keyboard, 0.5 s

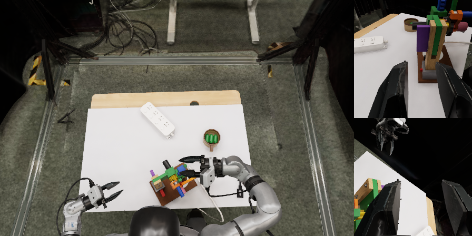R 13 859 174, -99 12 1, -7 -67 73, 43. L -228 979 121, 84 25 48, 50 0 -87, 28. Camera 1196, -1 92 38, 100 1 0

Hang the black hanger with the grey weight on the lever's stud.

R> d3 f2 w5 k1 e2 j2 L> a1 r1 w1
